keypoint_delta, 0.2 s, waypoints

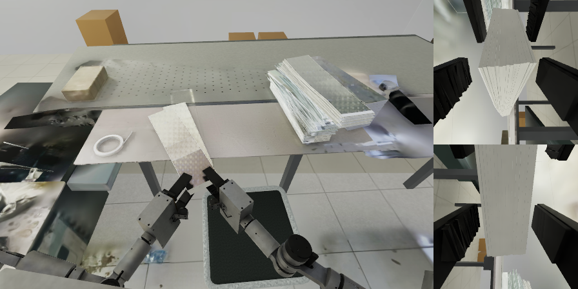R -31 531 366, -60 1 80, -1 -100 0, 60. L -96 527 339, 48 0 88, -1 100 0, 71. Base. Head 8 46. Camera 550, -1 72 70, 100 2 0

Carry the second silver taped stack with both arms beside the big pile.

R497498502498495500499504499 L502500502499505501499496501 B500500500 E500499
